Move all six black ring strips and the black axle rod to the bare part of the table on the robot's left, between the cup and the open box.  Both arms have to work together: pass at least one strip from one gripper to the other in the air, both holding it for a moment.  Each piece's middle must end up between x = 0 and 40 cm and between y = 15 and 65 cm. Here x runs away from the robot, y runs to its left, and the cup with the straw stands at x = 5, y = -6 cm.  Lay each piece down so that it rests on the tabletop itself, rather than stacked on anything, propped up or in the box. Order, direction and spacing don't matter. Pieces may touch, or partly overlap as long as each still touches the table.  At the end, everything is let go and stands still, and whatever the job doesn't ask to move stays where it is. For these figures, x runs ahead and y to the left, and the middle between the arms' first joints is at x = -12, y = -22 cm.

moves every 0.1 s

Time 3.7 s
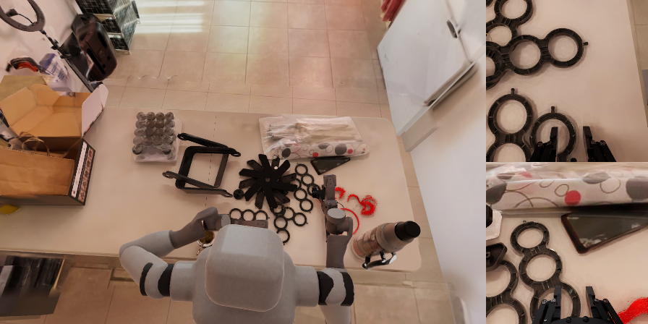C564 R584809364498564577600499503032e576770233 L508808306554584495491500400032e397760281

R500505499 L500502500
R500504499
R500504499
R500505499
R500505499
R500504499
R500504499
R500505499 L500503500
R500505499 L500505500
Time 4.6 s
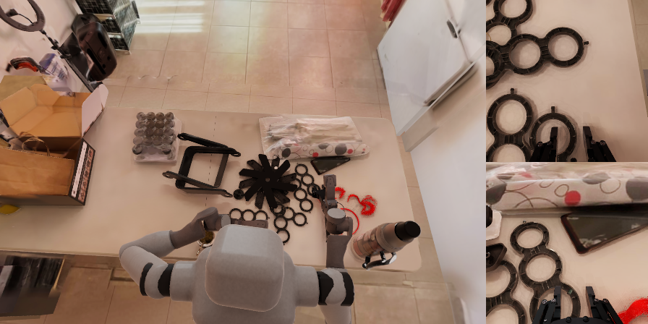C564 R584809364498564577600499503032e576770233 L508809307554584495491500400032e397760280

R500504499 L500505499
R500504499 L500505499
R500505499 L500506499
R500505499 L500506500
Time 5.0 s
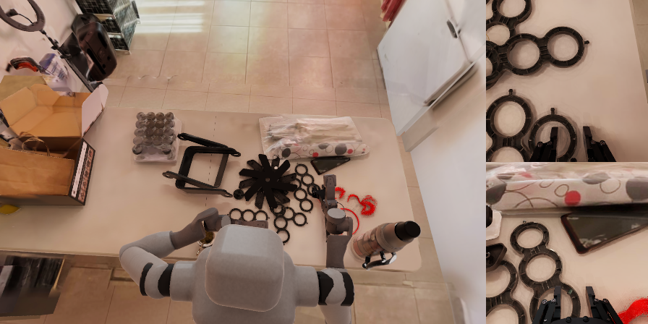C564 R584809364498564577600499503032e576770233 L509810307555584495491501400031e397760280

R500504499 L498508499
R500504499 L500500500500500500500
R500505499 L500500500
R500505499
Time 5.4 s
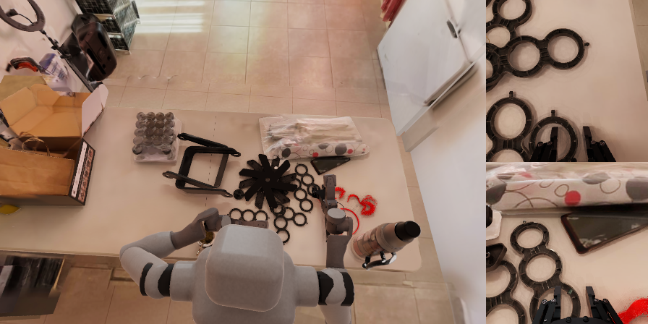C564 R584809364498564577600499503032e576770233 L509810307555583495490501400031e397760280

R500504499
R499504499 L497502500
R499505498499501502500 L494503499499499502500
R494505496499501502484 L494503499
R489506494499500501484 L496503500
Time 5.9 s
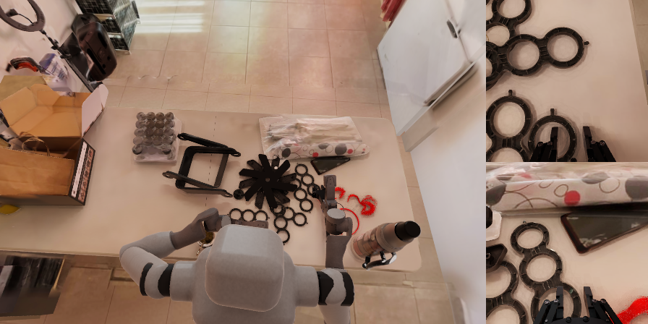C564 R583809364498564577600500502022e575770233 L509810306555583495491501400031e397760280

R485506492498500501474 L496503500
R485505491498500501482 L496503500
R491505494499500501492 L496503500499500501469
R496504497499500501493 L496503500499500501469
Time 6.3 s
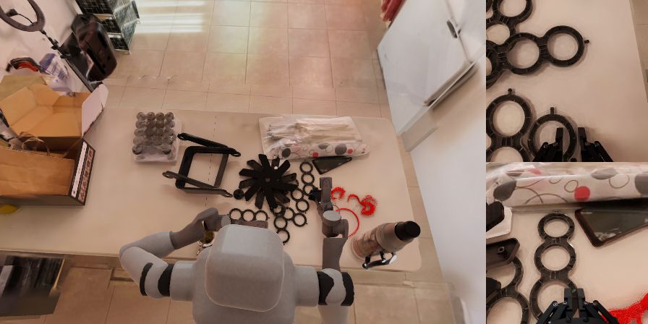C564 R580810362498564577600500502007e573770231 L508811306554584495491500400013e397760280

R498504498499500500493 L498502500500499500481
R498504498499500500493 L499500500500499500493
R498504498 L499500500500500500493
R498504498 L499500500500500500493
